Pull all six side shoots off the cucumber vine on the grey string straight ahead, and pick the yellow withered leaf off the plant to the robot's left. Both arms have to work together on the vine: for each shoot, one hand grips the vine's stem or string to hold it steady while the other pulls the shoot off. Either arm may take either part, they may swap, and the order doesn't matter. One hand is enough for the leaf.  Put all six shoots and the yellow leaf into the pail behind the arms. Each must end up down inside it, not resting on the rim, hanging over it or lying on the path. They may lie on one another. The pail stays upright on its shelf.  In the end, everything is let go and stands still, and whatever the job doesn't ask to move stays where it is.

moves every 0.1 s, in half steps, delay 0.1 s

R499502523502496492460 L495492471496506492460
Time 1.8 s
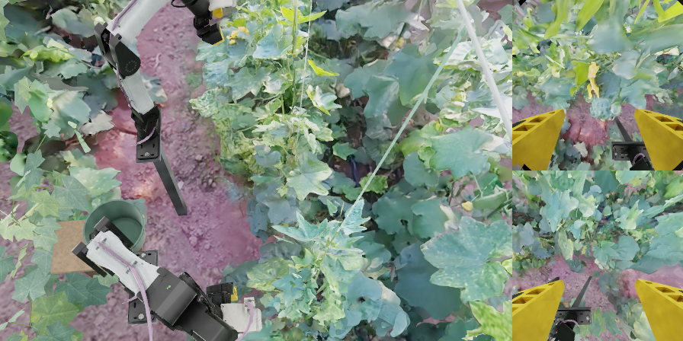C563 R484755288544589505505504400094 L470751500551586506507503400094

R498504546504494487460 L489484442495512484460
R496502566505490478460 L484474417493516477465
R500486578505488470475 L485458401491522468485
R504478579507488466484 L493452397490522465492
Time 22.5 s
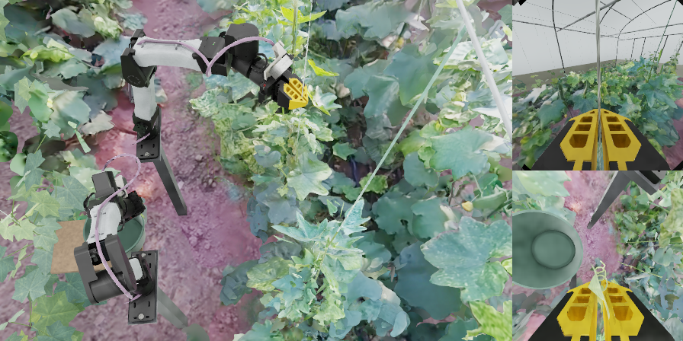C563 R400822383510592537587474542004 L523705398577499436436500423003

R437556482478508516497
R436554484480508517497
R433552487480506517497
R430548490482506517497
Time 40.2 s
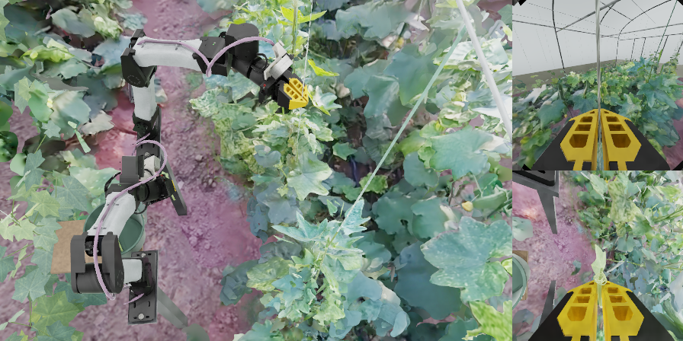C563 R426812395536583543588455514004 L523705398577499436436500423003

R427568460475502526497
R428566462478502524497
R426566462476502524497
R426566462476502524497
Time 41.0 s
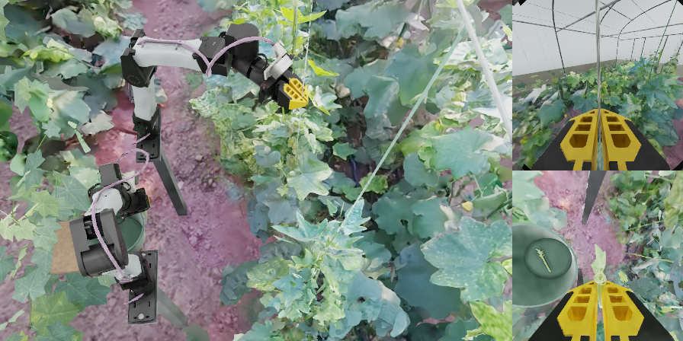C563 R402827387516594530595477522004 L523705398577499436436500423003

R426560470479502525497
R426560470479502525497
R428558471480502523497
R430566469481500521497
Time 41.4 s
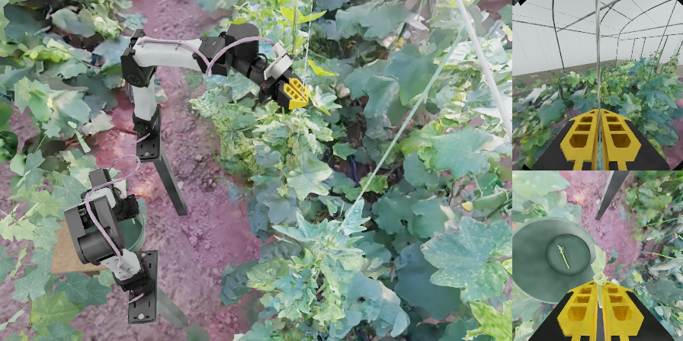C563 R391835384505597523596489524004 L523705398577499436436500423003

R435572473483500520497
R443576474484502518497
R455582477488502513497
R463588484491502508497
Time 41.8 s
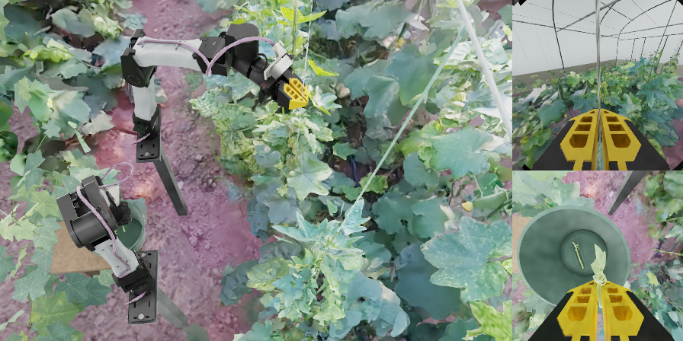C563 R382845381498598518597498525004 L523705398577499436436500423003

R471588486494502505497
R482592492
R489592494
R495592496
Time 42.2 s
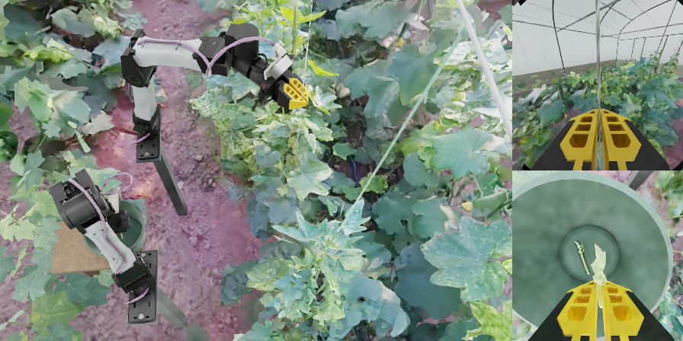C563 R379859380498599516597499524004 L523705398577499436436500423003

R497584497
R494574498
R494548500499498504527
R493528502499498504527
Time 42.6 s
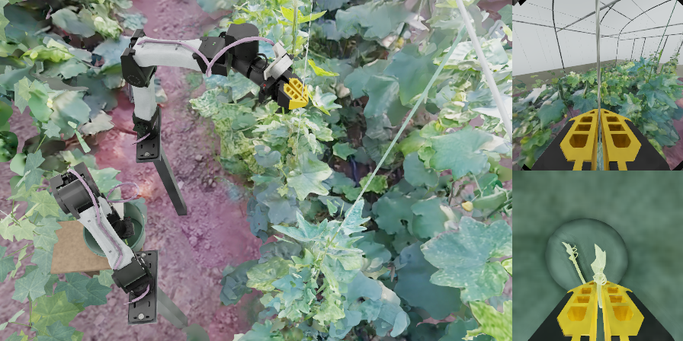C563 R379870379498599516597499523010 L523705398577499436436500423003

R494514498499498504519
R499514491
R504516487492498498500
R506516481490498497500
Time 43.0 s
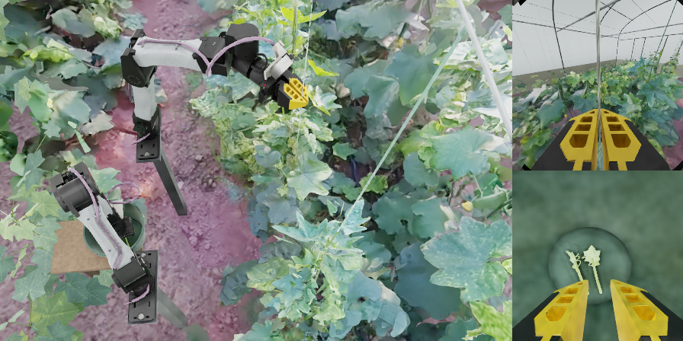C563 R378870382495598519597500523029 L523705398577499436436500423003

R508472482490498497500
R507424483492498498500
R502382488
R497362489
